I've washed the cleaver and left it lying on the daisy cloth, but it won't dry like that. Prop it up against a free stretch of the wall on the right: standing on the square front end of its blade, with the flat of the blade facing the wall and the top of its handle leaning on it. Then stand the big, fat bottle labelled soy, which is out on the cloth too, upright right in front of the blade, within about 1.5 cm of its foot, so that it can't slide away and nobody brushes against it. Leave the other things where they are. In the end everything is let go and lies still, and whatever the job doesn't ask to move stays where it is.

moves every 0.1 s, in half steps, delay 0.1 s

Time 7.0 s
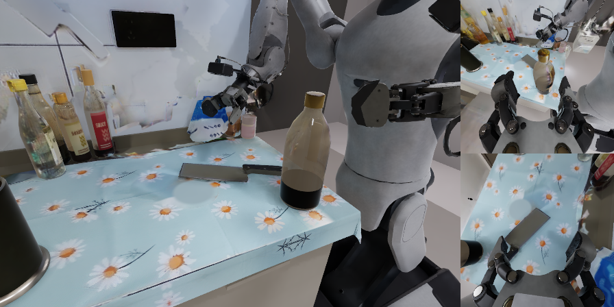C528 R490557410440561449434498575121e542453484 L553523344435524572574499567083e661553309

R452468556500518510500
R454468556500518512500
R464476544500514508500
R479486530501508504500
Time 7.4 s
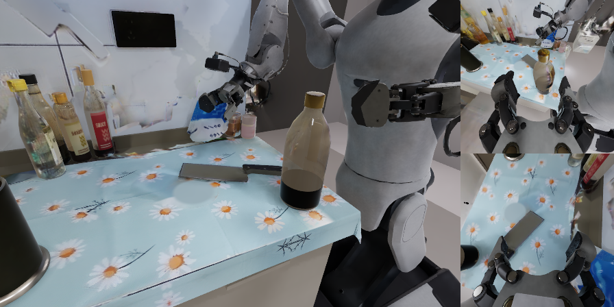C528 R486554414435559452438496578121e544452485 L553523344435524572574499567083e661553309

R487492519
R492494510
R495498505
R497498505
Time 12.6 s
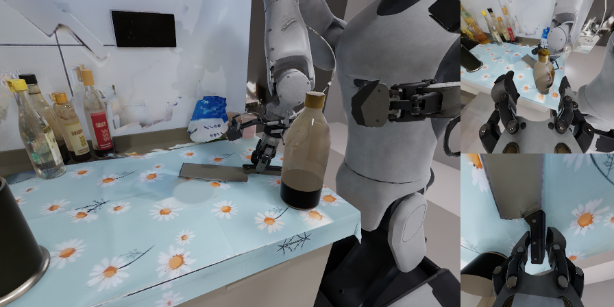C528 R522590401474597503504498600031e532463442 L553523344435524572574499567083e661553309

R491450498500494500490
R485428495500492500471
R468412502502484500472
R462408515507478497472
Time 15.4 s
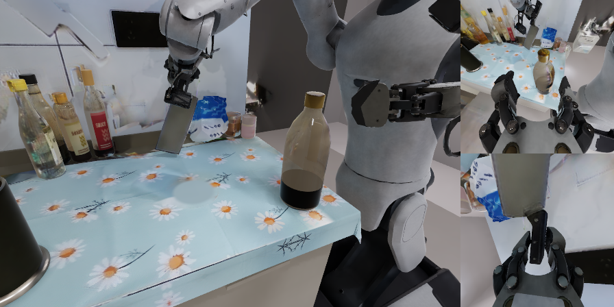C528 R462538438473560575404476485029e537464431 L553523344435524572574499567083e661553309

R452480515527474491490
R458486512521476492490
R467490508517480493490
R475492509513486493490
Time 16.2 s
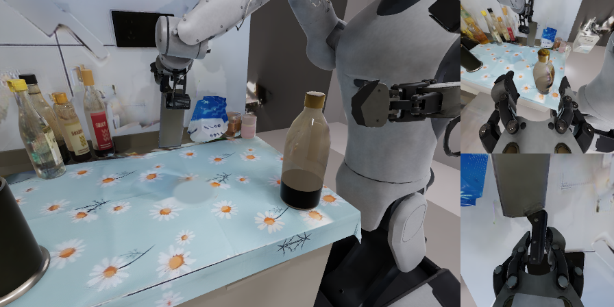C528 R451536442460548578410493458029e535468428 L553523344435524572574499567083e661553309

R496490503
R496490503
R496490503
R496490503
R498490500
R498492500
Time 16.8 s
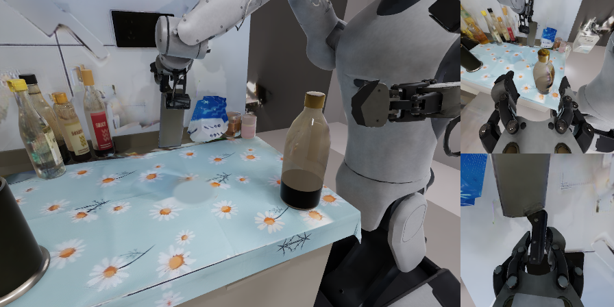C528 R451536442460547578410493457029e535468429 L553523344435524572574499567083e661553309

R498496500
hold
hold
R499502506500500498490
R496508513501498496490
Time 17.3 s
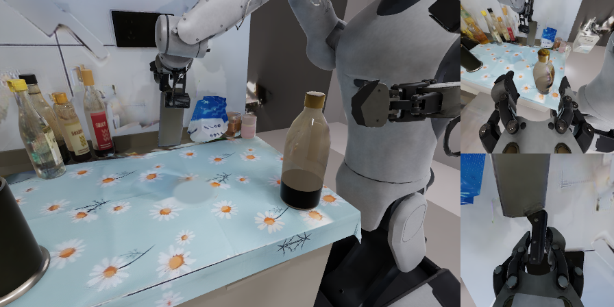C528 R451535442459547578410493457029e534468429 L553523344435524572574499567083e661553309

R496516519500498492490
R498522521500498490490
R499522518500498490490
R501520516498498490490
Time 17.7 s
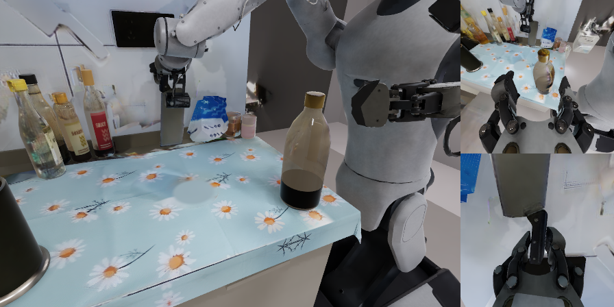C528 R450537446460548578410497456029e533468431 L553523344435524572574499567083e661553309

R500516510499498494490
R501512506
R502508502500500498534
R502508500500500498534
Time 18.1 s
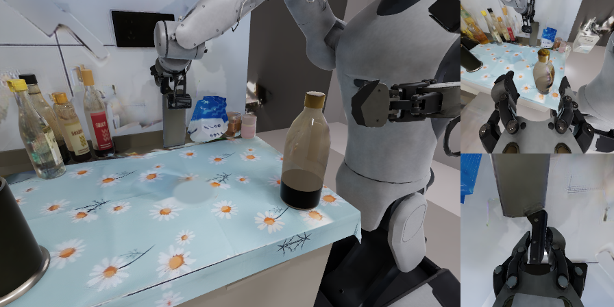C528 R449538448461549578411500455031e532468433 L553523344435524572574499567083e661553309

R502508500500500498528
R504510499499500496510
R504510499
R504510499
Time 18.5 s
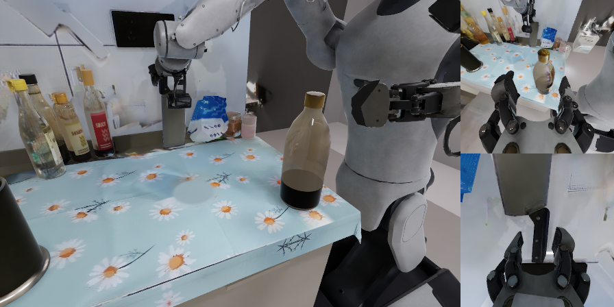C528 R449538448461549578411501455061e532468433 L553523344435524572574499567083e661553309

R502506500
R502504500
R502504500
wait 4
R504494491
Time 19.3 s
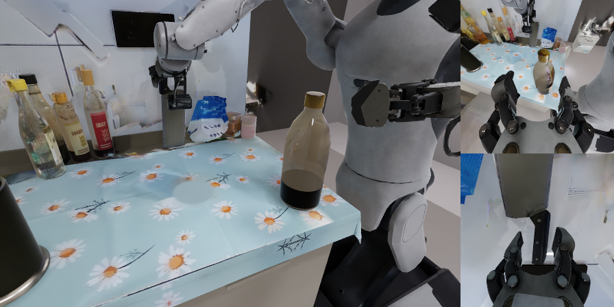C528 R449539448461550578411501455062e532468433 L553523344435524572574499567083e661553309

R509490482
R517472460
R524458443
R537464448486506511500
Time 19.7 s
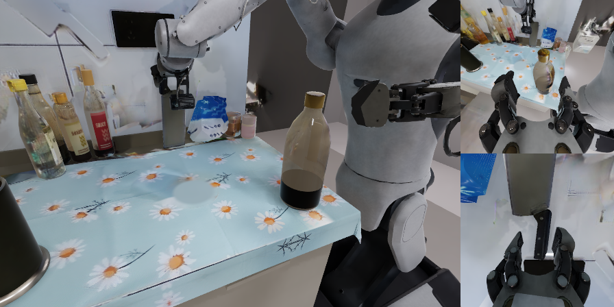C528 R453537443463550578410502456062e534467431 L553523344435524572574499567083e661553309

R551482460470512516500
R559498487461520522500e550440517
R560512505454524523500
R559514511450526524500 Le495508507
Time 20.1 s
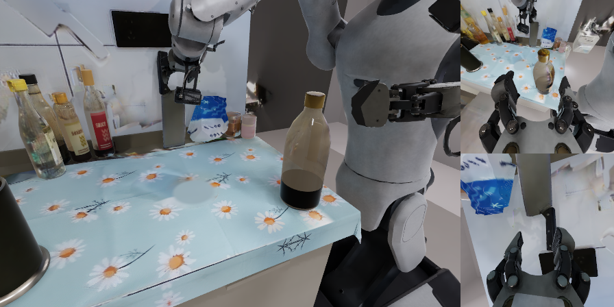C528 R463537436464563569407482468062e542459432 L553523344435524572574499567083e661554309

R556510508446528527500 Le495510507
R551502500446528527500
R547496499446528525500
R538486495446528527500e552454580
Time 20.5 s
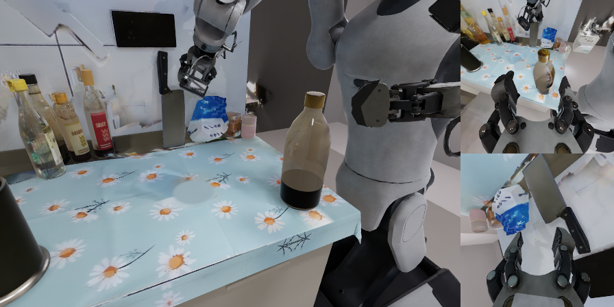C528 R473539436463580548409458499062e552447443 L553523344435524572574499567083e660554310

R533480494446528527500
R529472490444526525500
R525464491444528525500
R519450494444528527500
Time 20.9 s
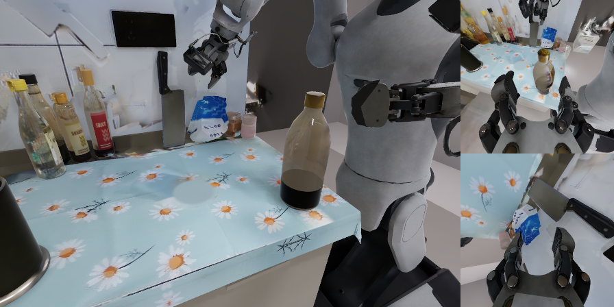C528 R479535433455586523421449535062e563440459 L553523344435524572574499567083e660554310

R518444499444528527500
R513432504444528527500 L498502509500502500500
R511426506444528527500 L493504516500504500500
R508420511446526527500 L482508534500510500500
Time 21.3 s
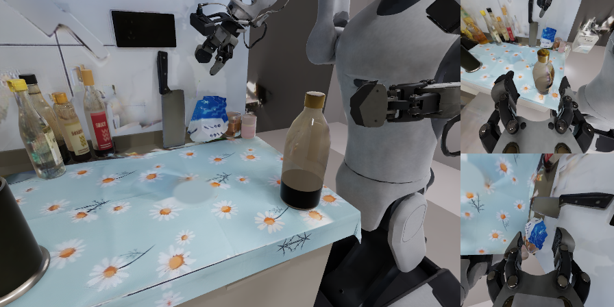C528 R482523433441581500441457569062e576439477 L553523345436524573575499566083e659555310

R509420517450524524500 L473510548500514500500
R508424521455522521500 L465516562500518500500
R506428521459520518500 L460518569500518500500
R506436521465518517500 L463514564500514500500
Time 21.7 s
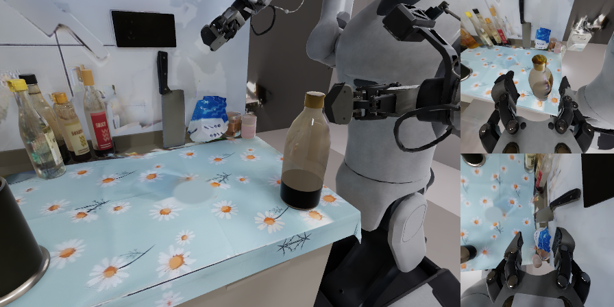C528 R483508436428567485460477589062e588443493 L547526356443524579581499559083e651556308

R504442522470516516500 L468510555500508502500
R506454519478512510500 L474508546e459524520
R503460518481510510500 L477508541
R503472514487506507500 L485506527
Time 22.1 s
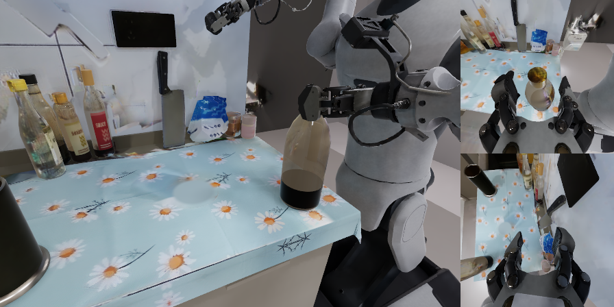C528 R484497440420557481471491595062e596448501 L540529366447524581584499555083e641560309

R502484510493504503500 L491502518
R501492506 L495502507
R501496504
hold
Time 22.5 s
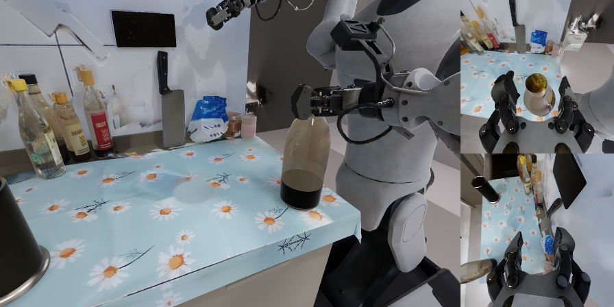C528 R485494441419554480473495596062e598450503 L539529369447524582584499555083e638562311

hold
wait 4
L500500500500500500460
L500500500500500500460
L500500500500500500460
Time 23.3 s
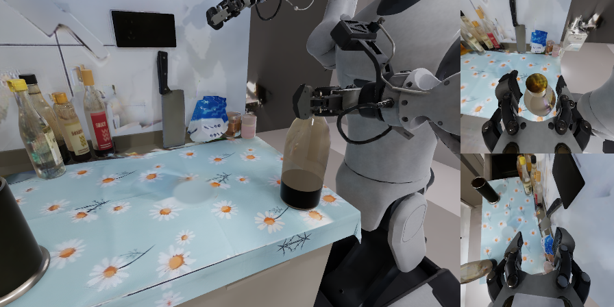C528 R485494441418554480474495596062e598450503 L539529369447524581584499555061e638562311

L500500500500500500460
L500500500500500500460
L500500500500500500462
L500500500500500500462
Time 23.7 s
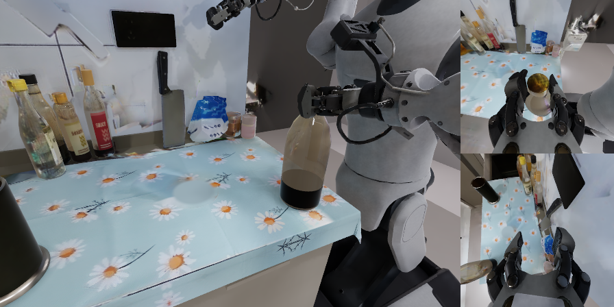C528 R485494441418554480474495596062e598450503 L539529369447523581584499555039e638562311

L500500500500500500462
L498492502
L496484503
L486464511
L476446515
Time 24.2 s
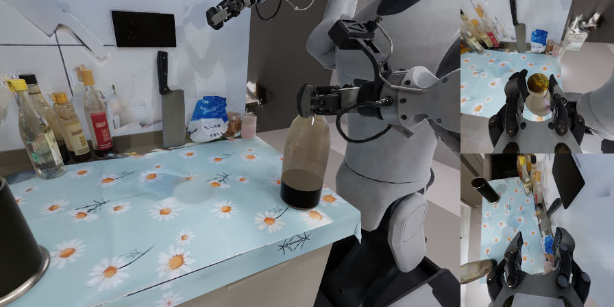C528 R485494442418554480474495596062e598450503 L538529370447525581583498555039e635561311

L449450532503498504490
L423470545503496504490
L407480557503494504490
L400480562503494506490
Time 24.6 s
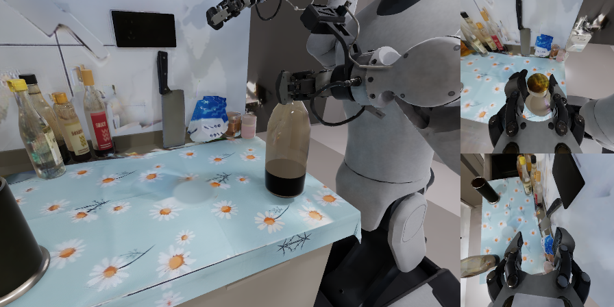C528 R485494442418554480474495596062e598450503 L525524375444526579581498558039e621561312

L399478566503494506490
L399480566503494504490
L401480568503494504490
L399482568503494506490e417484565
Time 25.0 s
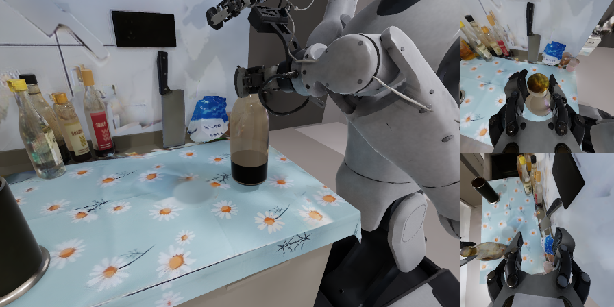C528 R485494442418554480474495596062e598450503 L504525387439526575578498563039e602560321

L402482572503496506490e423480568
L404484575505496503490
L407484577505496503490
L407486577503496504490
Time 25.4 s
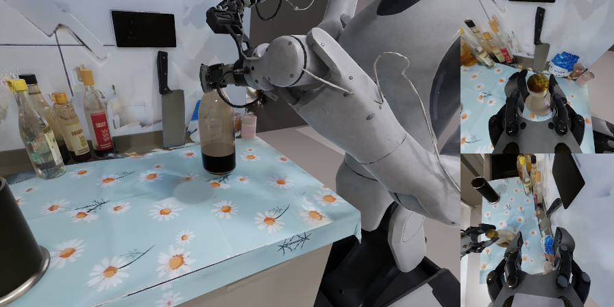C528 R485494442418554480474495596062e598450503 L484526401436526572575499567039e588556333

L413488576503496504490
L416486573503496504490
L429486565503496504490
L438482557503496506490
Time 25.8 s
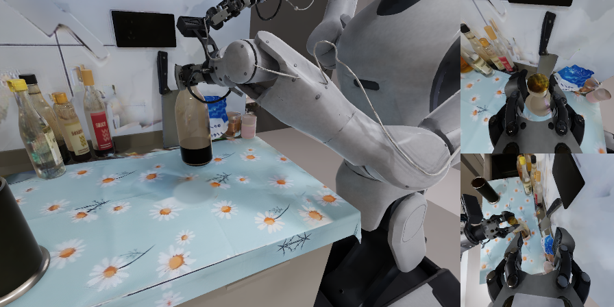C528 R485494442418554480474495596062e598450503 L466528414433526570572499569039e577548344

L449482544503498506490
L460480536e470452512
L474478523e477460498
L483478516
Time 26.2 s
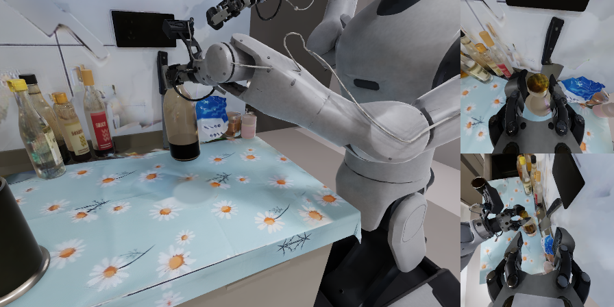C528 R485494442418554480474495596062e598450503 L457529422432526569571498570039e571540350

L491478508
L497476507
L499476504
L501476504
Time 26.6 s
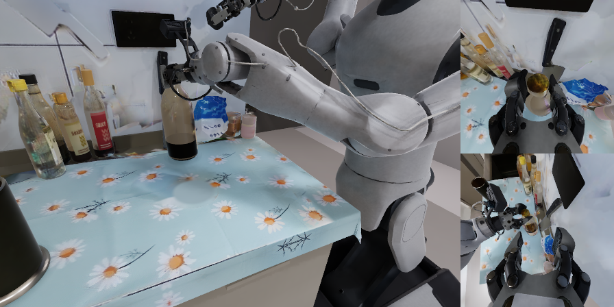C528 R485494442418554480474495596062e598450503 L455529423432526569571499571039e570537350

L501476504
L501476504
L498480502
L500486502
L500492502
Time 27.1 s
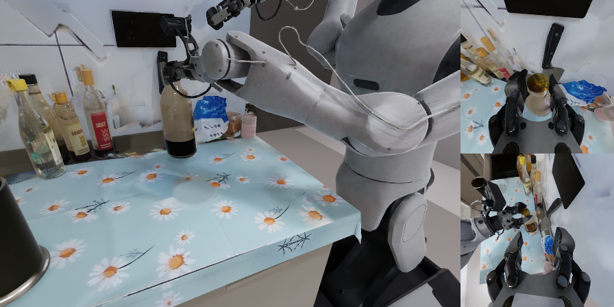C528 R485494442418554480474495596062e598450503 L455527424432525569571500570039e569537350

hold
hold
hold
L495502505
L489504508
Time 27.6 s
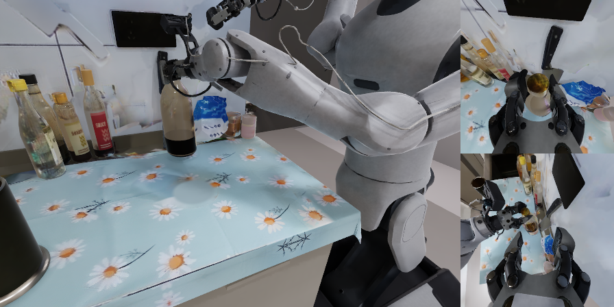C528 R485494442418554480474495596062e598450503 L455526424432524569571499570039e569537350

L486508513
L485512515
L488514512e491478496
L493514507e491482487
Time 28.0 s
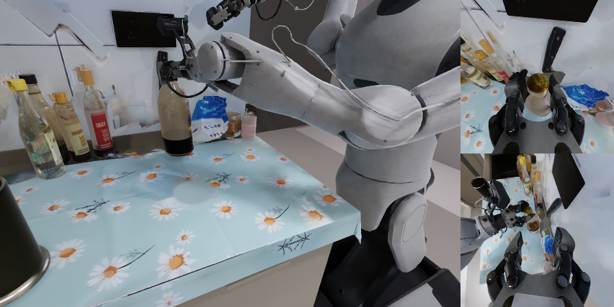C528 R485494442418554480474495596062e598450503 L453527426432523569571498570039e568534352

L496514499
L497514494
L497508496
L499506496
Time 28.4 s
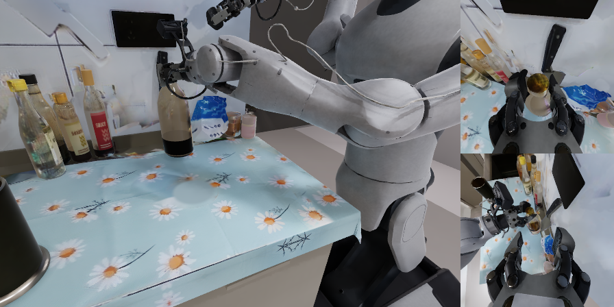C528 R485494442418554480474495596062e598450503 L452529427432523569571499570039e567532351

L499506496500498498530
L500504498500498498530
L500506498498500498525
L499520496495500497507
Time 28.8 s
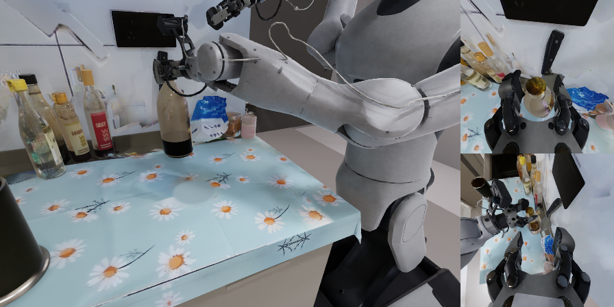C528 R485494442418554480474495596062e598450503 L452527428432522570571499570064e567532351

L499518496
L499512496
L499510496
L500506498
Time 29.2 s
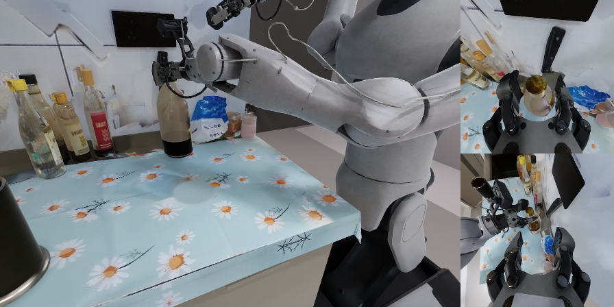C528 R485494442418554480474495596062e598450503 L452528427432523569571499570067e567532351

L500504498
hold
hold
L507498493
L513496485
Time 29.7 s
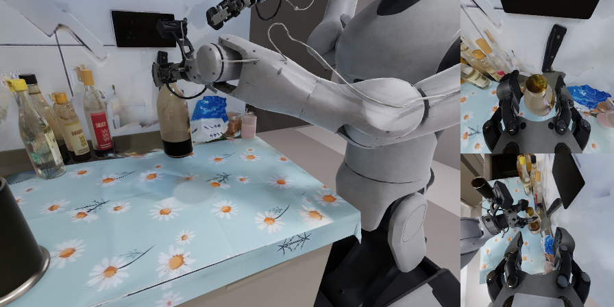C528 R485494442418554480474495596062e598450503 L452529427432524569571499570067e567533350

L532488467
L548482454
L558476442
L561474437e537534428
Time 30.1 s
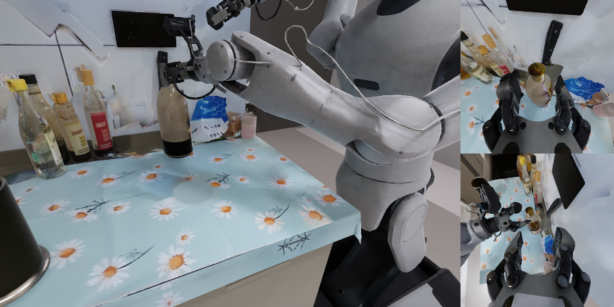C528 R485494442418554480474495596062e598450503 L460527420432525569571499570067e571538343

L553478445e533526439
L544484455
L532488474
L517488482
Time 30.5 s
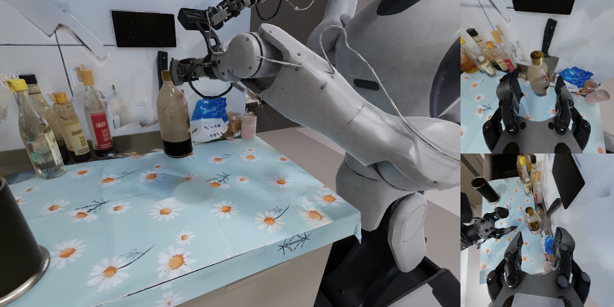C528 R485494442418554480474495596062e598450503 L469524410432525569571499570067e577543333

L509494494
L504494497
hold
L500496500
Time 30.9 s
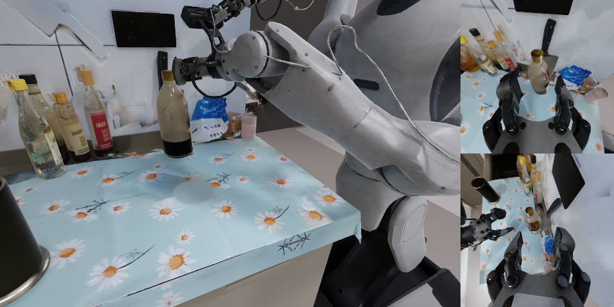C528 R485494442418554480474495596062e598450503 L471523408432524569571499570067e578544331

L500496500
L500496500
hold
hold
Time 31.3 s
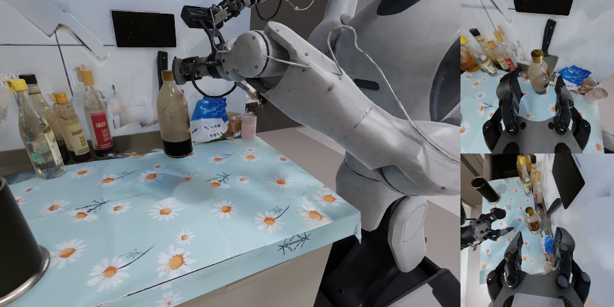C528 R485494442418554480474495596062e598450503 L471523408432524569571499570067e578544331

hold
hold
hold
hold
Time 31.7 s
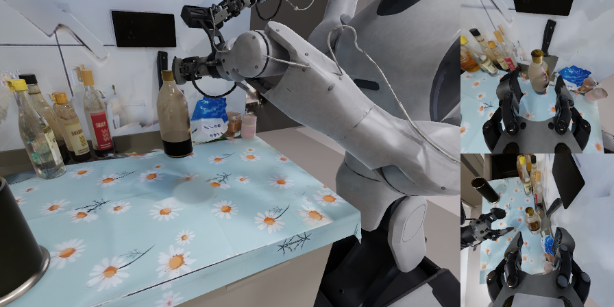C528 R485494442418554480474495596062e598450503 L471523408432524569571499570067e578544331

hold
hold
hold
hold
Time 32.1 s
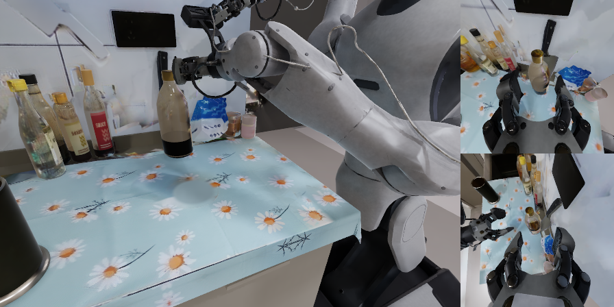C528 R485494442418554480474495596062e598450503 L471523408432524569571499570067e578544331

done
